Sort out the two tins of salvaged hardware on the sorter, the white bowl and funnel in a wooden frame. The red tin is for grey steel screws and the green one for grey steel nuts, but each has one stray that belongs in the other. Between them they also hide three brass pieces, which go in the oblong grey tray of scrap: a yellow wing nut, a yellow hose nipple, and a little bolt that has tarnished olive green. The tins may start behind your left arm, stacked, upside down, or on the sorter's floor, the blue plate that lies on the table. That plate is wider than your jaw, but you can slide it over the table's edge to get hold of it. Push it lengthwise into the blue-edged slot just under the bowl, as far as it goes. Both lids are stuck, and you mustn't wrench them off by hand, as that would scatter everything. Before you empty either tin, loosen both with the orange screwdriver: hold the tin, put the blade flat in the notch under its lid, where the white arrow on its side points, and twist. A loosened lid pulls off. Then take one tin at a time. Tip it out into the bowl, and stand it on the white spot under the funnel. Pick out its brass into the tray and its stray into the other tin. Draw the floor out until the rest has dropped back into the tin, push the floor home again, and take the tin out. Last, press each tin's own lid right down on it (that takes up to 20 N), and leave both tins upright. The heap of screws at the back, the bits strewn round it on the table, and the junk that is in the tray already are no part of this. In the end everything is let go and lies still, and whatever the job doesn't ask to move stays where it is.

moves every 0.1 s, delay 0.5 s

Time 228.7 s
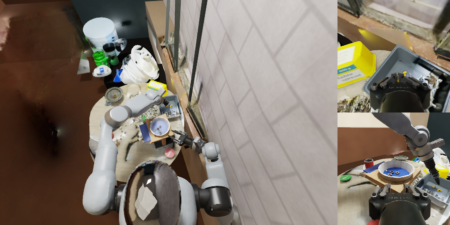C563 R501775356423539551555499583037e577764232 L500811435537585538573499431008e430697343

R501507498 L498500502500500500507e497505499
R501507498 L497500501
R501507498 L495501502
R501507498 L496501502
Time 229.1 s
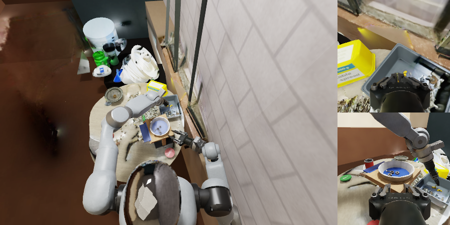C563 R501775356423539551555499583037e577764232 L501814435537585538573499431008e431699342

R501507498 L497501502
R501507498 L497501502
R501507498 L497501501
R501507498 L497501501
